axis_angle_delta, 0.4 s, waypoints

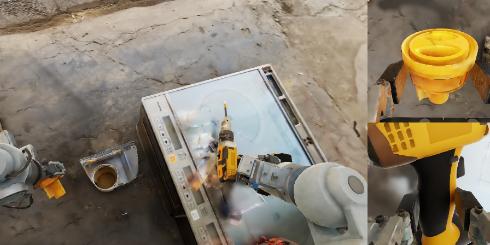R 423 -389 240, 32 5 -95, 95 -1 32, 38. L 258 123 80, 9 1 -100, 74 -67 6, 63. Camera 213 -130 863, 41 -8 -91, 27 -94 20

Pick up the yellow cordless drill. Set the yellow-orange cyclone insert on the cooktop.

right position: 0.4 0.0 0.5; rotation: -0.20 -0.98 0.03 0.9; gripper: 0.0
left position: 0.0 0.0 0.0; rotation: -0.35 0.57 0.74 0.1; gripper: 2.2
